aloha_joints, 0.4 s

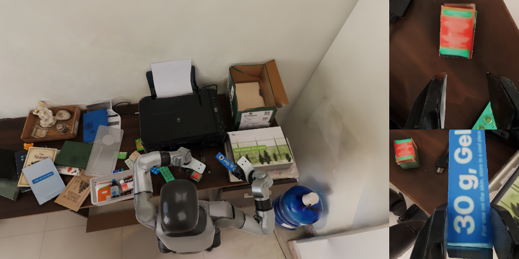R joints 9 -55 -41 -33 21 61 72, 212 -242 149, 52 48 -71, 68 -74 -1, 31. L joints -105 27 -97 3 -41 38 -55, 249 -29 82, -9 -13 -99, -85 53 1, 33. Camera -158 -34 1131, 52 -3 -85, -6 -100 0
[-1.841, 0.468, -1.689, 0.058, -0.710, 0.670, -0.963, 0.40, 0.153, -0.960, -0.707, -0.577, 0.370, 1.066, 1.263, 0.38]

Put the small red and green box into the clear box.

[-1.829, 0.397, -1.629, 0.075, -0.716, 0.680, -0.965, 0.39, 0.153, -0.960, -0.707, -0.577, 0.370, 1.066, 1.263, 0.00]
